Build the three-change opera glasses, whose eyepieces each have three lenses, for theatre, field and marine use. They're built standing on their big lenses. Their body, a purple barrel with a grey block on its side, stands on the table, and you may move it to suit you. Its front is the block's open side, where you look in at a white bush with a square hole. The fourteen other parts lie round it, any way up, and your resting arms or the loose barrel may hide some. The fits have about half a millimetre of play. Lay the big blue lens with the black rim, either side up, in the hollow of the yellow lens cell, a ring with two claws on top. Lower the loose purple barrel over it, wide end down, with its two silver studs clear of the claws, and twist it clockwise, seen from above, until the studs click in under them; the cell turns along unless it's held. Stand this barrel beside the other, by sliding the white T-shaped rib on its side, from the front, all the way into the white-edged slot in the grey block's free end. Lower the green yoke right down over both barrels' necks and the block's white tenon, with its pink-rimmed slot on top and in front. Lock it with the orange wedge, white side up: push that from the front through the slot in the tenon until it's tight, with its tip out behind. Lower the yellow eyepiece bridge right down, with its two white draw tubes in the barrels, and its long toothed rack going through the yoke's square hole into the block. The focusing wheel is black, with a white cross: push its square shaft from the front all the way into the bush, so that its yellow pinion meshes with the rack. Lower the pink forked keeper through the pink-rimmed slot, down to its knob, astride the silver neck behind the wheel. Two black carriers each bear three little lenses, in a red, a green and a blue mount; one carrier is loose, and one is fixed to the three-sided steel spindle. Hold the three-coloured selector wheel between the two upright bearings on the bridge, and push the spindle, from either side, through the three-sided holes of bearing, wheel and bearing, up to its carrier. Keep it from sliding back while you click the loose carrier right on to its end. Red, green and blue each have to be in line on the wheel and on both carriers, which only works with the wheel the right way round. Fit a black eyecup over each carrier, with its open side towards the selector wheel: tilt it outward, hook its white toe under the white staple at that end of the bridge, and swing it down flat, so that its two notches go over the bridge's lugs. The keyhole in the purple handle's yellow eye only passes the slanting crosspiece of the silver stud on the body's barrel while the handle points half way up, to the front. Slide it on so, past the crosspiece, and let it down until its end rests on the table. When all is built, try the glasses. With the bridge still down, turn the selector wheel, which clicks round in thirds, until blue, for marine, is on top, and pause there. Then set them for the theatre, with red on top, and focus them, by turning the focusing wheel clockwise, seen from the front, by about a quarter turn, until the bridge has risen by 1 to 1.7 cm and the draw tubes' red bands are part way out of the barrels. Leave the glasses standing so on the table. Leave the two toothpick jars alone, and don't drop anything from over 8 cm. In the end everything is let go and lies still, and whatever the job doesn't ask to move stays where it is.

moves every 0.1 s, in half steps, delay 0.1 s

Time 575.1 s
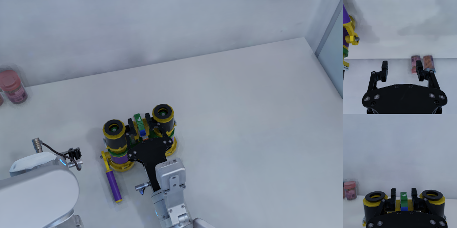C557 R487648340464476590593501537016e577653235 L447661326475579555407497463049e413570239

R500498500500498502484
R500498500500498502489
R502500500500500500489
R502500500500500500489
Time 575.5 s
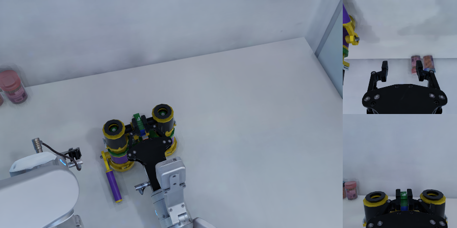C557 R487648340464478590593501538012e577653235 L447661326475579555407497463049e413570239

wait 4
R499500504487500494490
R497500506471500488490
R497498506467500488490
R497498506467498488490
R497498508467498488490
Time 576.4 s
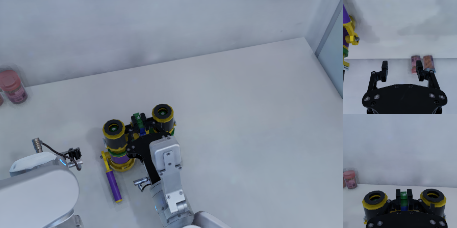C557 R486648342462501593593502538012e578652236 L447661326475579555407497463049e413570239

R497498508470500486490
R497498508470500486490
R497498508467500488490
R497498508467500488490
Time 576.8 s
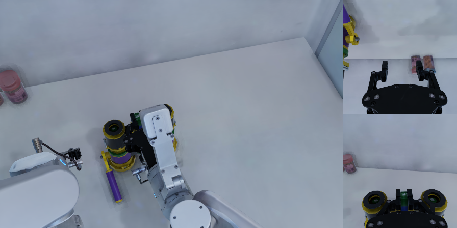C557 R486649343463530588592501538012e573650241 L447661326475579555407497463049e413570239

R495500509467502488490
R495500509467502488490
R495500509467500488490
R495502509469500488490e454468546
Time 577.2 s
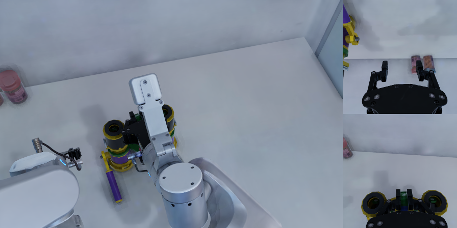C557 R486650344467551579593501538012e564647246 L447661326475579555407497463049e413570239

R495502509469500488490e453462548
R495502509468498484490
R495502509468500486490
R495504509467502488490
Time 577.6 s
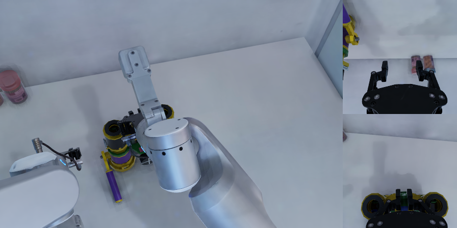C557 R485651345473572564593502537012e556639256 L447661326475579555407497463049e413570239

R497504510468500486490
R501506510468498484490e563370619
R497500508483498490490
R520502517482502482490e541386574
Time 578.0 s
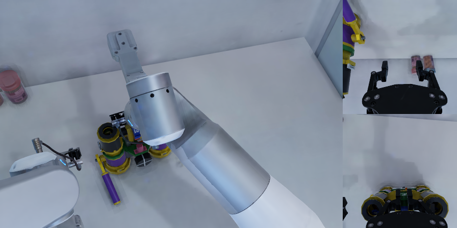C557 R481652344476585546592505539012e556623269 L447661326475579555407497463049e413570239

R523504521474502481490e499384554
R523504523473502478490
R517500520486504486490
R510498513499504494490
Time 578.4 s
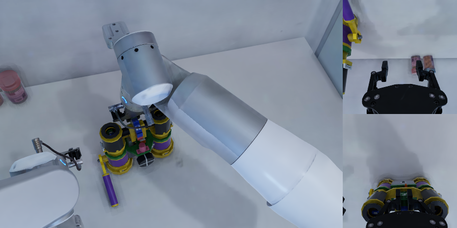C557 R483653346485594531593503538012e556606278 L447661326475579555407497463049e413570239

R505500505
R504500503
R504500503
R504500503
R504500503
R504500503
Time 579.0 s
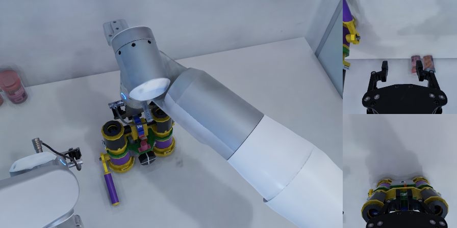C557 R484654346486594531593502537012e555605278 L447661326475579555407497463049e413570239

hold
R502500502500500500514
R502500502500500500510
R500500500500500500507
R497500496
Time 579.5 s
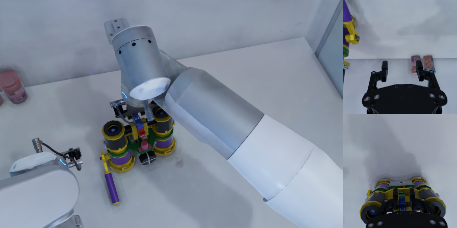C557 R485653347487594532593501537021e555605278 L447661326475579555407497463049e413570239

R496502497
hold
hold
hold
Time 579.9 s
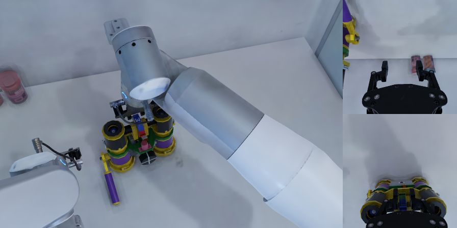C557 R484653347486594531593501537021e556604279 L447661326475579555407497463049e413570238

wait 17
R503478496 L506490501505514505500
R503456494 L510480503511528509500
R511446506516502502500 L512478500511532509500
R511454506527502508500 L510478499511532509500
R509478493531498512500e584504505 L510478499513532510500e471504472
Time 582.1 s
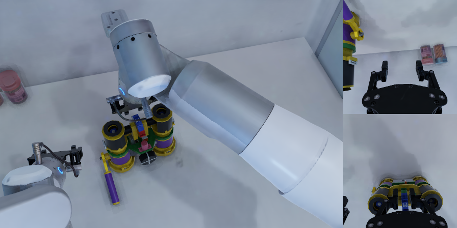C557 R484645346484590539593501537021e563600280 L449656327483572567402492484049e410568235

R509490489532498514500e587502501 L510478499513532510500e470510470
R519492492535500511500 L514482498511530509500
R512496485535498513500 L512482498511530509500
R509502481532498514500 L512480498511532509500e474508468
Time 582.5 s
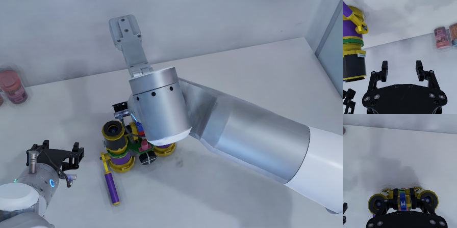C557 R485642345474575561593501537021e577604279 L451651328495564576401484507049e405569229

R509506479530498514500e556520485 L508478499511532509500e470516466
R511506481532498514505e550516484 L510480499511530509500
R512504483533500512505 L510480499513530510500
R511508479531500512505 L512480498513532510500
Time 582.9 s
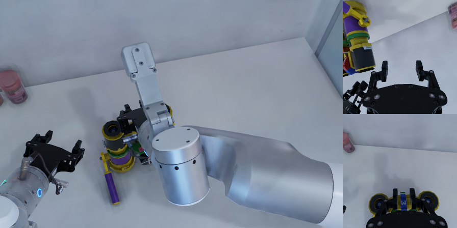C557 R486641342467553578592502538024e587609276 L454647328509557582407474528049e400570223

R509510479531498512500 L510480499511530509500e478518469
R511512479531498512500 L510478499511530509500e476524469
R511512481530500514500 L508480501511530508500
R509514481530500514500 L506480503513530510500
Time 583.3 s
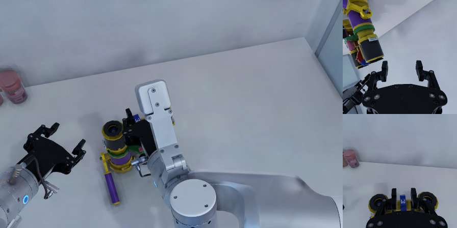C557 R487640339462528588592502539026e592615272 L457642328525551582419464546049e397572218

R509514481531500512500 L506478503513530510500
R511516481531500512500e508546471 L506478503513530510500e488514480
R512516485531500512500e504550468 L506476503513530512500e488520482
R510524487525500511500 L506480503511526508500
